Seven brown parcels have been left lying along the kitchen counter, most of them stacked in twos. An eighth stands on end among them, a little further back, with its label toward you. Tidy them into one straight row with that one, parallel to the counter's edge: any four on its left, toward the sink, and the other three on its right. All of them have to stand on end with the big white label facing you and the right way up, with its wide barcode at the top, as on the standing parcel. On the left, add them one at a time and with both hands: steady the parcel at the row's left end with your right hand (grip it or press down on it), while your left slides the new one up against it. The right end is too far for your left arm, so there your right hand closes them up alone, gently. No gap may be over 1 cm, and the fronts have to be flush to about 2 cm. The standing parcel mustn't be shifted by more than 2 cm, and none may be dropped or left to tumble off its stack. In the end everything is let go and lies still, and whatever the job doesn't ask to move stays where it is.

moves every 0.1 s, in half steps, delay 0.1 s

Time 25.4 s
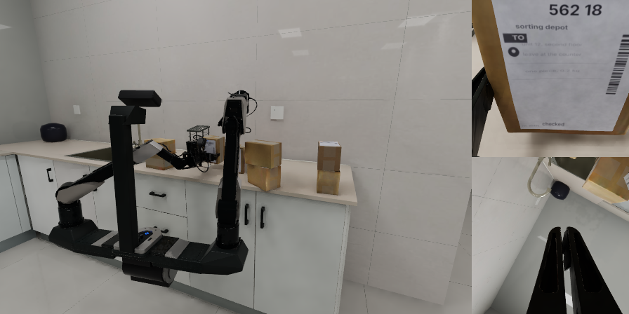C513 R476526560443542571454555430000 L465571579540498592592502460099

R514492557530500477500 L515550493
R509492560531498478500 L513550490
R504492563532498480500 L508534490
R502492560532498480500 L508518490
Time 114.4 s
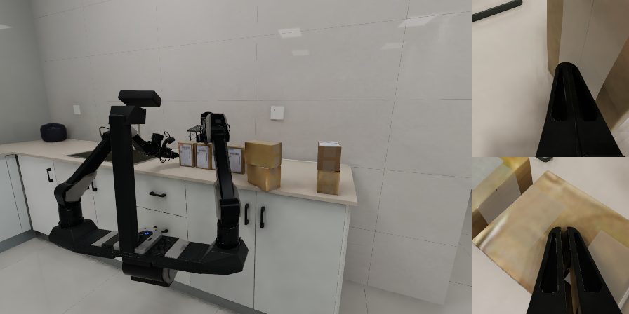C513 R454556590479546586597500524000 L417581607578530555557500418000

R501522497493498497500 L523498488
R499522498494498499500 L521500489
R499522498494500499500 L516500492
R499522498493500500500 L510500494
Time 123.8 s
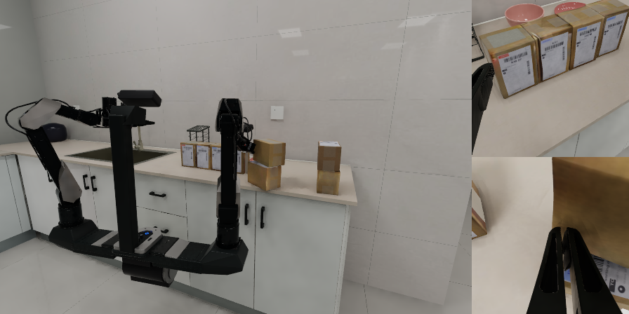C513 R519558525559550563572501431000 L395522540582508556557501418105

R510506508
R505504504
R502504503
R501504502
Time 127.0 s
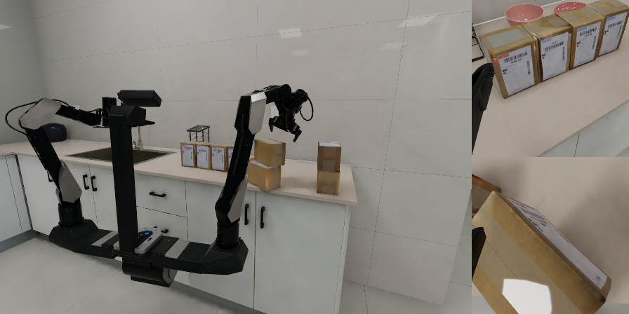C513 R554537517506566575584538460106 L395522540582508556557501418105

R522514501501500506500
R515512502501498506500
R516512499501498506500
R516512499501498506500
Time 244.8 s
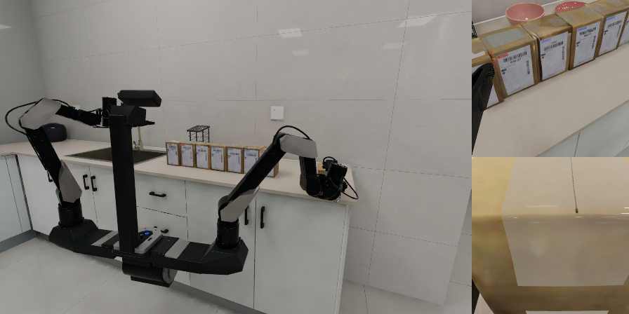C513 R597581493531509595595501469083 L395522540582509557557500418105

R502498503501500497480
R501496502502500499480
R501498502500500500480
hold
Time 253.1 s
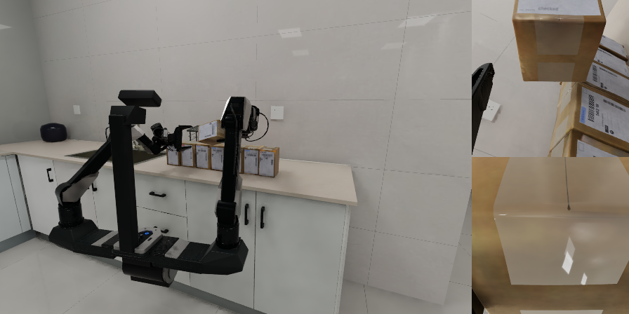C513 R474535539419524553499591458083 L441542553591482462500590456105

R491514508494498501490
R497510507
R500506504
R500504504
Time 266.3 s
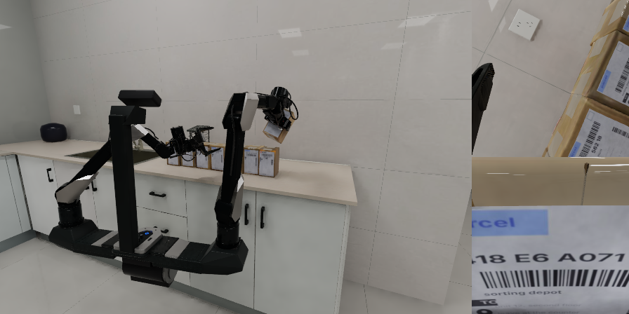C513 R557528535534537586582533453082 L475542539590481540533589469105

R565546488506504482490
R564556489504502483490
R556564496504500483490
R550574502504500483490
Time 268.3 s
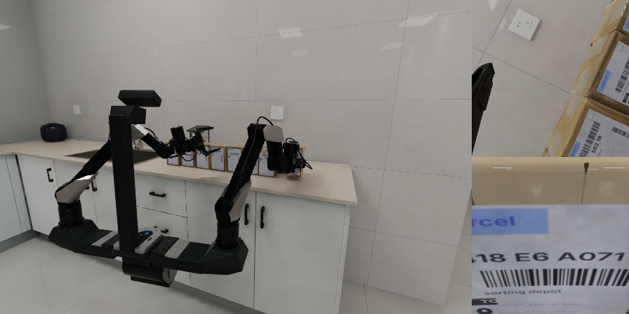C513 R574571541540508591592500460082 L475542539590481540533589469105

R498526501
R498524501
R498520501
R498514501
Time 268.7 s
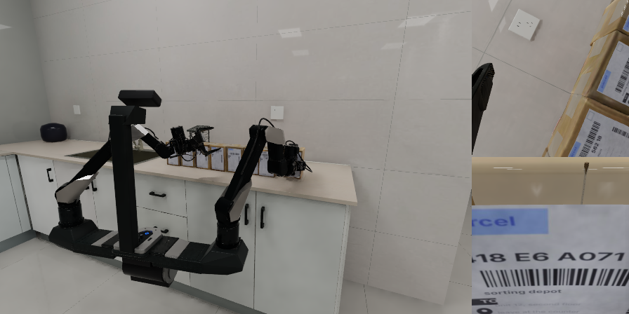C513 R574574541540509591592500460082 L475542539590481540533589469105

R498510501
R497508499
R497506499
R498508501
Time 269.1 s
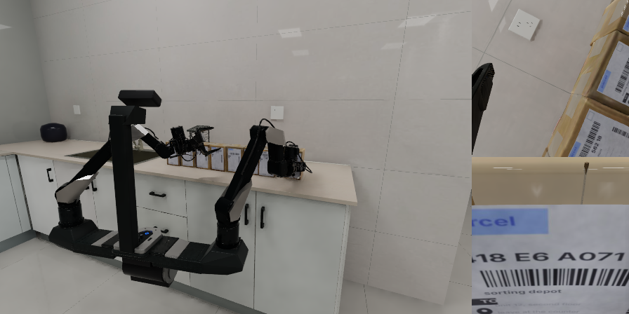C513 R574575541540509591592501460082 L475542539590481540533589469105

R498506501
R498504501
R498504501
R498504501
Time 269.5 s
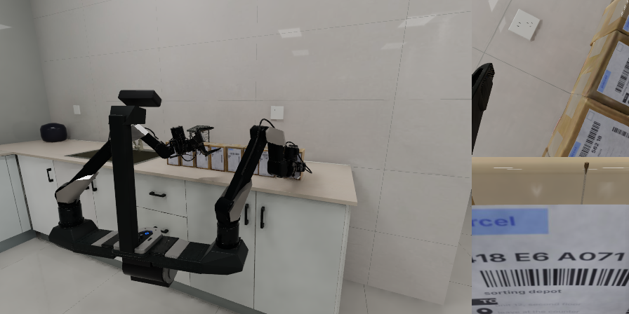C513 R574575542539509592592500460082 L475542539590481540533589469105

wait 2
R500502500500500500516
R500502500500500500516
R500502500500500500512
hold
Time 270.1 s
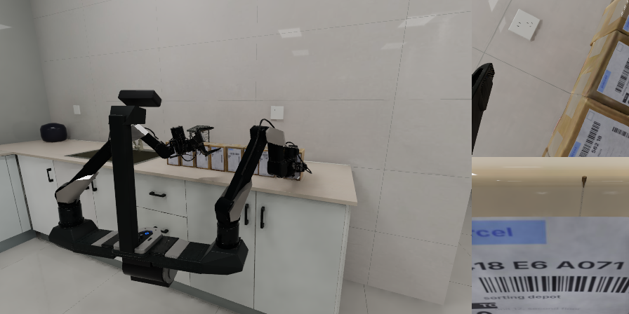C513 R574575542539509592592500461097 L475542539590481540533589469105

hold
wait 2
R492488479
R484476458
R478458441
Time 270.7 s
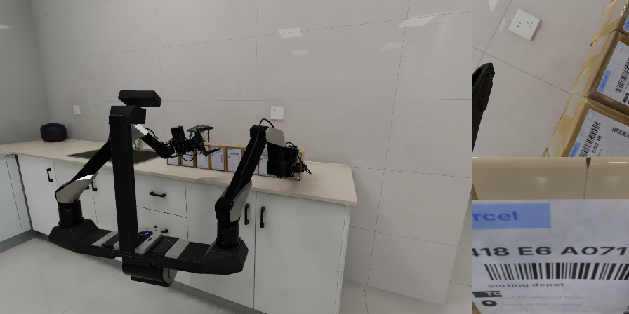C513 R572575539538510592592501461097 L475542539590481540533589469105

R478450434
R480456444
R482460448
R481460446
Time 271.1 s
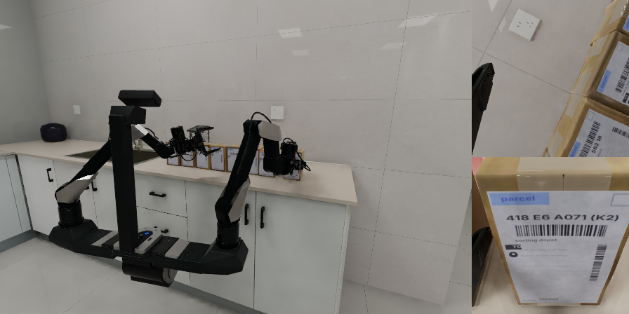C513 R567568528539509592592501461097 L475542539590481540533589469105

R492460449496500505460
R501462457493500511460
R514450461489498516460
R519440458487494520460
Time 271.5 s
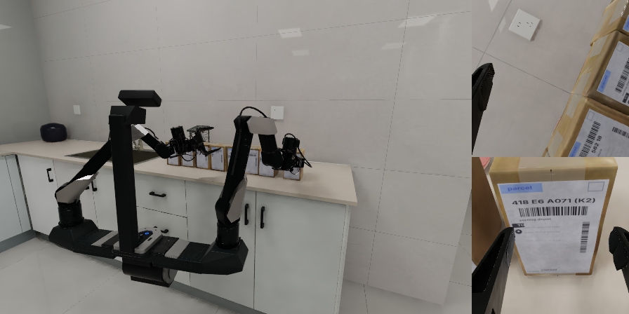C513 R566564520535520592593508463052 L475542539590481540533589469105

R535428465487490520460
R545428474487488520465
R561440488487482517480
R572458498487478517500
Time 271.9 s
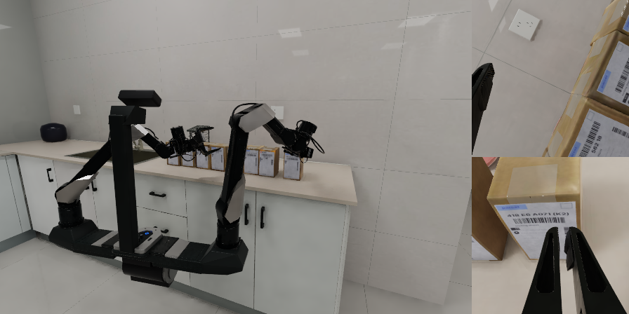C513 R572552515520534592595518473000 L475542539590481540533589469105

R581492502493480511500
R582514503497480507500
R571546508501482502500
R559564515507484496500
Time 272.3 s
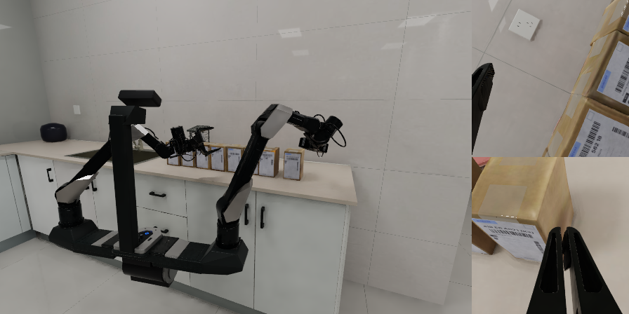C513 R585553517505537593597520487000 L475542539590481540533589469105

R537556510505488497500
R522554520503488493500
R512552530505486485500
R507556538505484485500
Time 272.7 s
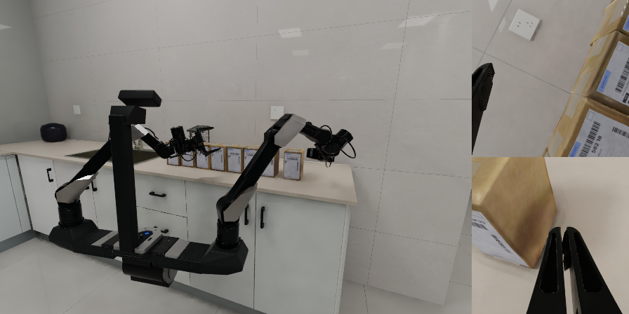C513 R591563520499533594599513497000 L475542539590481540533589469105

R496562543504484491500
R494554539502486492500
R491544534502486492500
R492532529503490493500
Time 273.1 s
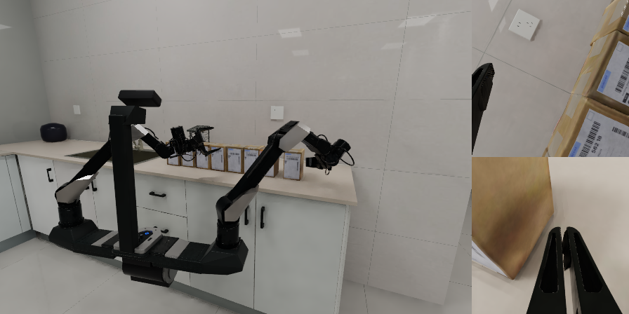C513 R590575528491532594600505508000 L475542539590481540533589469105

R497520518502494496500
R495516515501494497500
R496514512501494497500
R494514513
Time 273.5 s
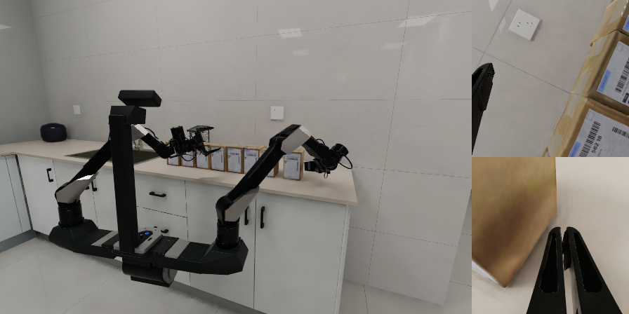C513 R589578531488532594599503511000 L475542539590481540533589469105

R496510512501496497500
R496510512502496496500
R497512511501496497500
R495512510501496497500
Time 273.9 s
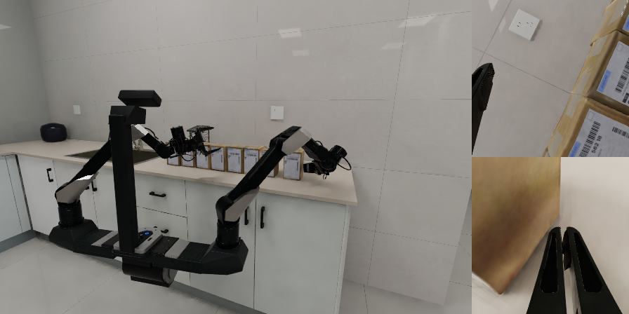C513 R588580533487531594599501514000 L475542539590481540533589469105

R495508508
R498502504
hold
hold
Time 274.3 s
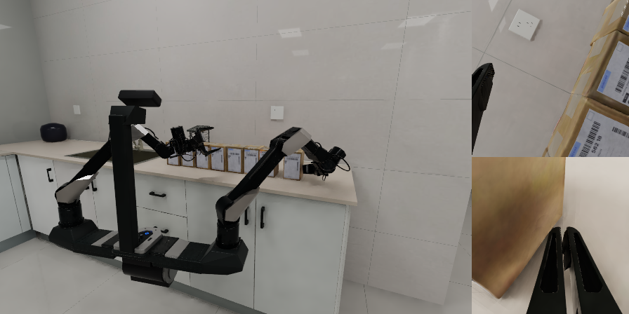C513 R588581534486531594599500515000 L475542539590481540533589469105

hold
R486500511
R470500521
R458498524
R459490521
R463490516
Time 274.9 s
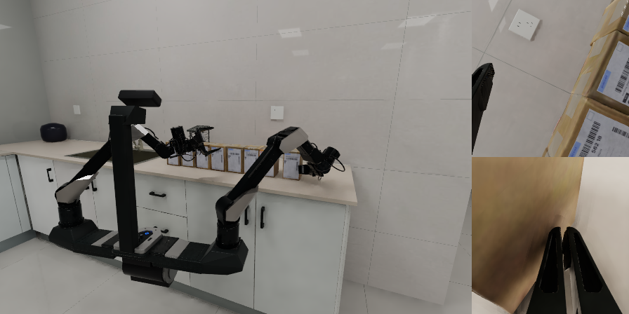C513 R582582538486531594599501515000 L475542539590481540533589469105

R466492514
R471494511
R484494505
R489494505
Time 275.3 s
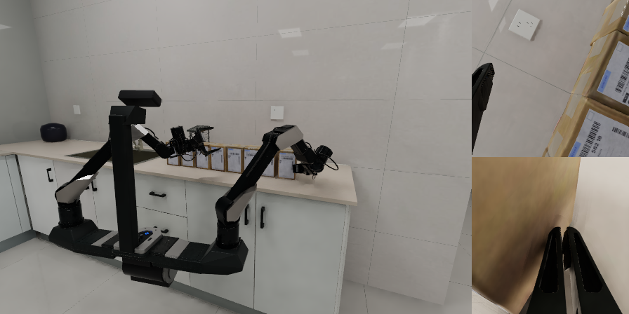C513 R577582540485531594599501515000 L475542539590481540533589469105

R489494505
R484494508
R482494509
R484494508
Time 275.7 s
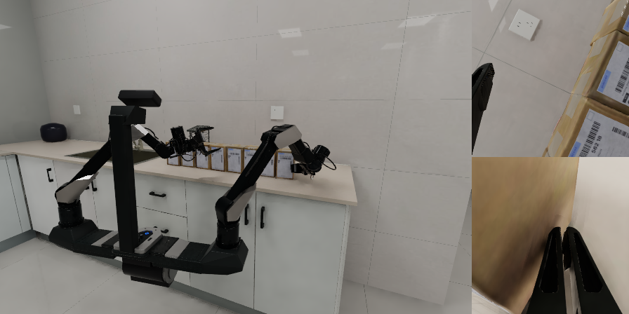C513 R575582541486531594599500515000 L475542539590481540533589469105

R486494504
R489494505
R491494505
R493494504
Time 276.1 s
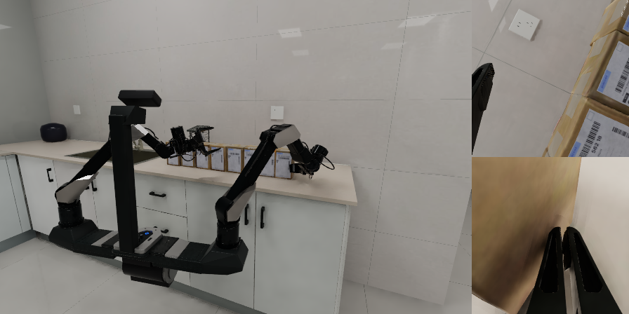C513 R574582541487531594599500514000 L475542539590481540533589469105

R493494504
R493494504
R493494504
R494496501
R496498500
hold
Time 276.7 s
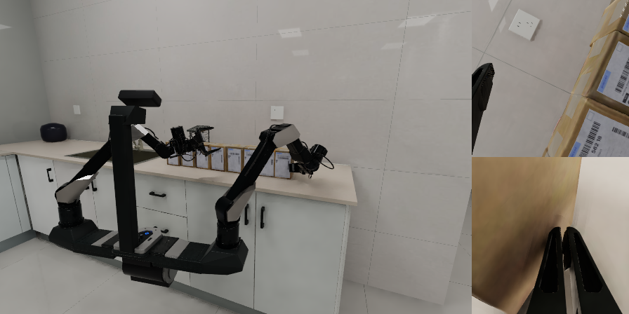C513 R574582542487532594599500514000 L475542539590481540533589469105

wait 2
R510498494 L483492499492500498500
R525498487 L466484498482498494500
R531492467 L445468494476496491500
R534494448 L433464494473494491500
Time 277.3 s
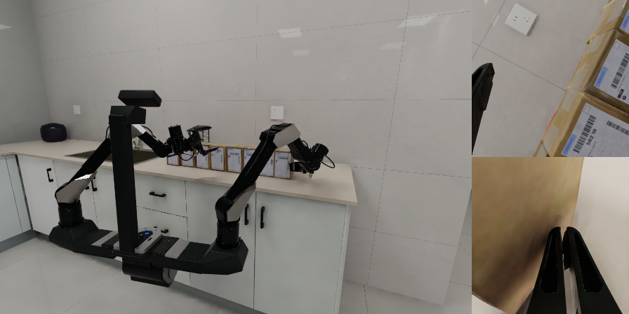C513 R574580540483530594598499518000 L469540538589483543536584460105

R532498452498506501500 L449474494481496493500
R527490453 L449476494480496494500
R521484447 L443480495472494494500
R523486453499506498500 L452478494481496495500
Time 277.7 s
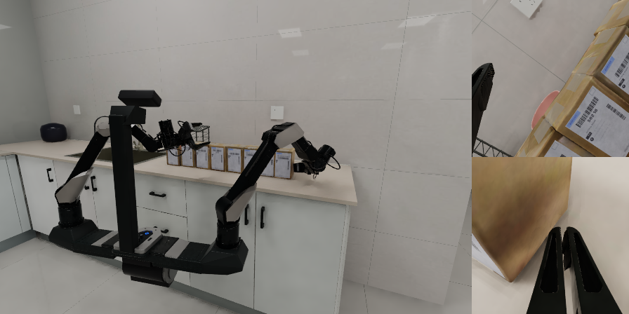C513 R577578531483530594598501518000 L457533537586485549543573447105

R510478456499508498500 L449470494480496494500
R493472458497508499500 L440476495472496494500
R491474463497508499500 L450480496481496495500
R485466465499508498500 L451474497482496494500
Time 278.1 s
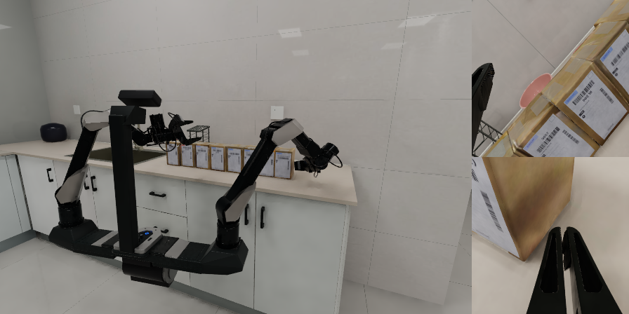C513 R575573526485530594599500516000 L448528536585488552547563438105

R471460464497508499500 L451484497476496496500
R462452462497508499500 L447482498478494495500
R459446469498506497500 L445472499480494494500
R458450474496506498500 L447478498478496495500
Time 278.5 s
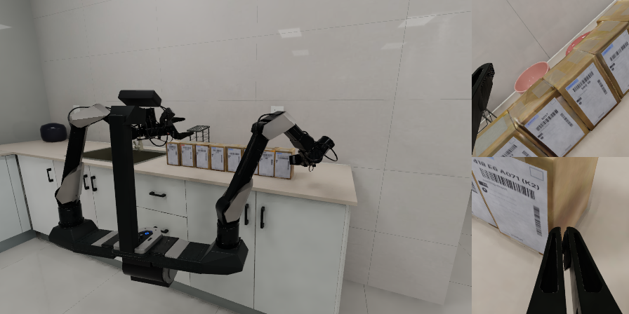C513 R565563521486531594599500514000 L438525535583494556551549429105

R457452480496506498500 L448478499478494495500
R453450485498504497500 L455480500482494494500
R449450487 L462482500486496497500
R449452487498502497500 L467488499486496497500
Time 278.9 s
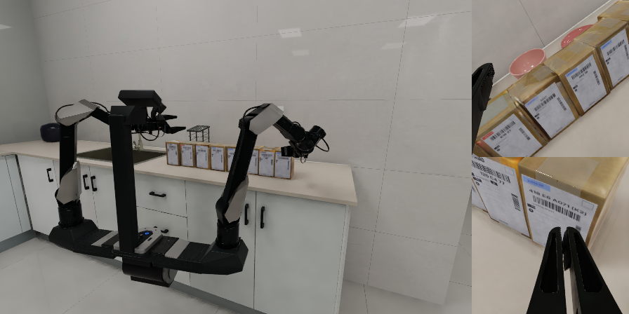C513 R554553519487531594599500514000 L430521534581499558554538425105

R449454487498500497500 L479492501492498498500
R449454487 L491496501
R450454488500502496500 L498502504
R447454486500502493540 L499502503
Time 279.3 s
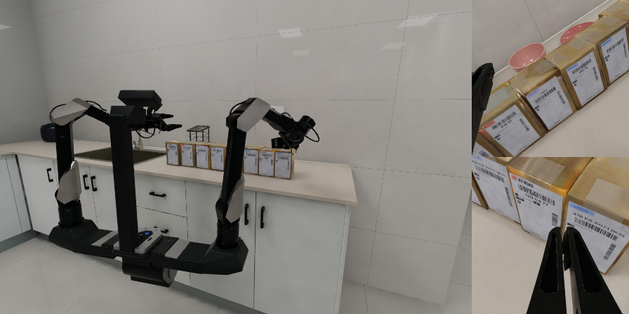C513 R544545517485531594599499516000 L428520534581499559555536425105

R447456483500504493540
R449458482501504494540
R451456481502508492540
R455458481503514489540
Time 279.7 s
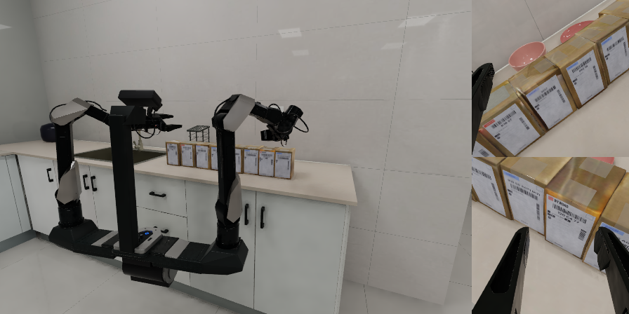C513 R533537515487531594599497515059 L428520534581500559555536425105

R472470485504510491540
R474474485505512490531
R480480487504518491517
R474476485504516488505
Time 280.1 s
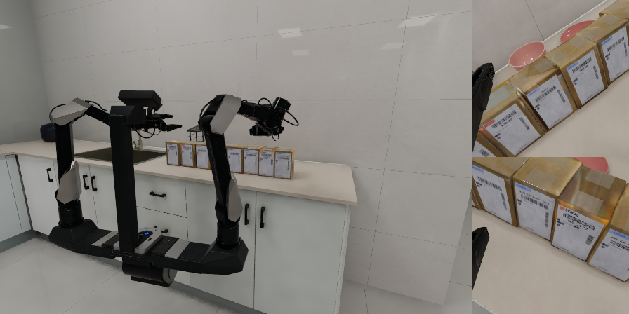C513 R527532513496529596599491507105 L428520534581500559555536425105

R484482489502510492500
R489490490502508496500
R494492490501510497500
R494492490502510496500
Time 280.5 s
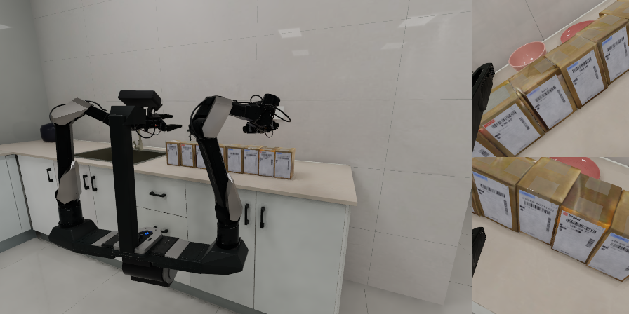C513 R522528511502526596599487502105 L428520534581500559555536425105

R495490491502508496500
R497494492501508497500
R497494492501508497500
R497494492501508497500
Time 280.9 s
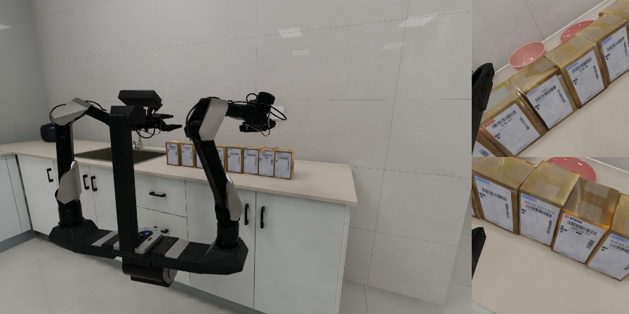C513 R520527510504525597599486500105 L428520534581500559555536425105

R499496494501506497500
R504498495
R510502496
R512502497500506500500
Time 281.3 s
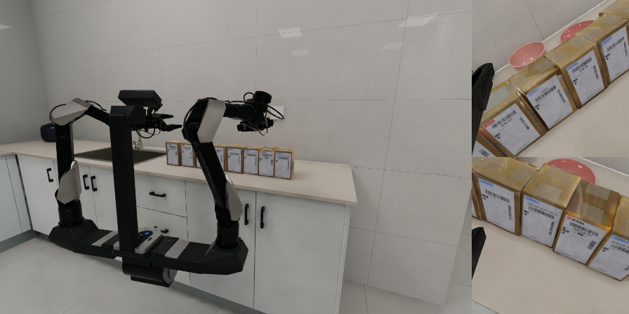C513 R518526509504524597599485499105 L428520534581500559555536425105

R511502498500506500500
R511502498498506501500
R512502497498506501500
R509502499
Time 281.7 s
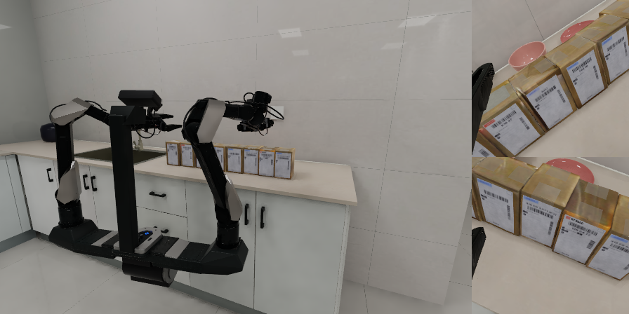C513 R518526509505524597599485498105 L428520534581500559555536425105

R507502500
R504502500
hold
hold
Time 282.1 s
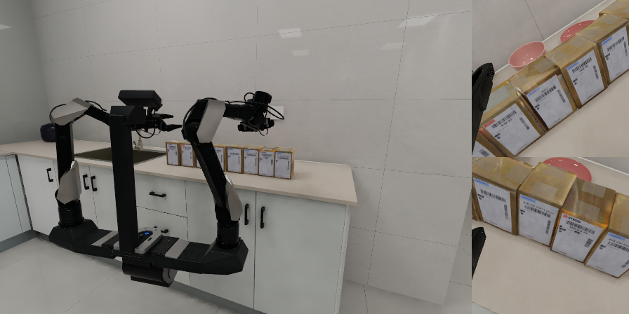C513 R519526509507524597599485497105 L428520534581500559555536425105

hold
hold
hold
hold
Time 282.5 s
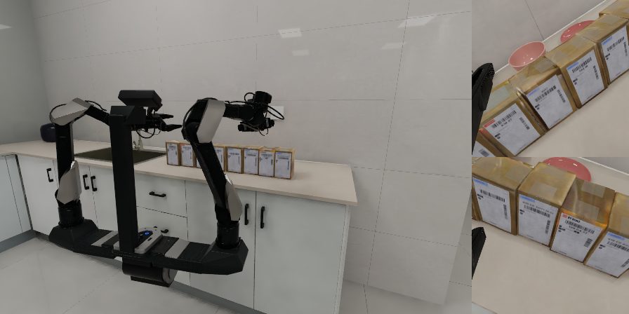C513 R519526509507524597599485497105 L428520534581500559555536425105

hold
hold
hold
hold
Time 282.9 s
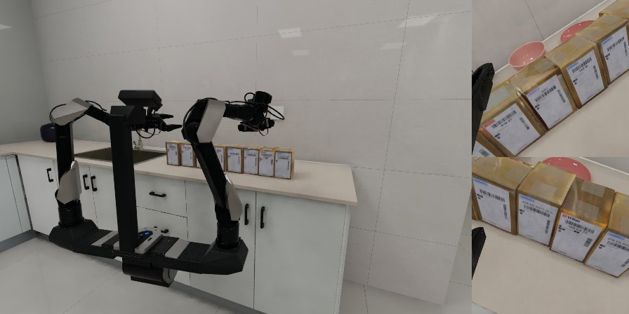C513 R519526509507524597599485497105 L428520534581500559555536425105

hold
hold
hold
hold
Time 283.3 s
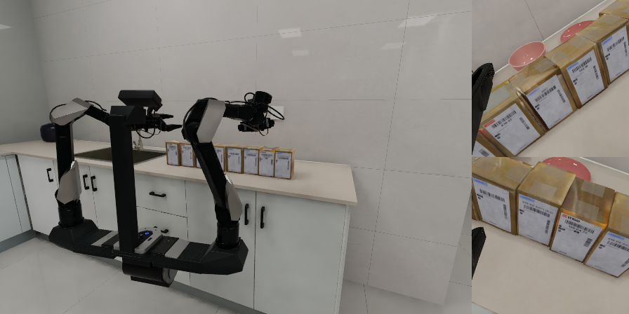C513 R519526509507524597599485497105 L428520534581500559555536425105

done
